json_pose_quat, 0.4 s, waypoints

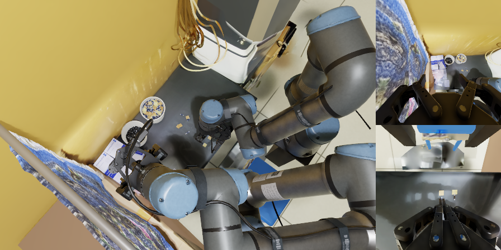R 336 -10 22, 0 0 -100, -3 100 0, 3. L 377 288 470, 50 1 -87, 0 -100 -1, 88. Camera 194 294 1255, 18 -22 -96, -79 -62 0
{"right": {"position": [0.336, -0.010, 0.022], "rotation": [0.001, -0.014, 1.000, 0.000], "gripper": 0.003}, "left": {"position": [0.377, 0.288, 0.470], "rotation": [0.004, -0.966, 0.001, -0.257], "gripper": 0.088}}

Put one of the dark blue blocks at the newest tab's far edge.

{"right": {"position": [0.331, -0.010, 0.013], "rotation": [0.000, -0.014, 1.000, -0.001], "gripper": 0.016}}
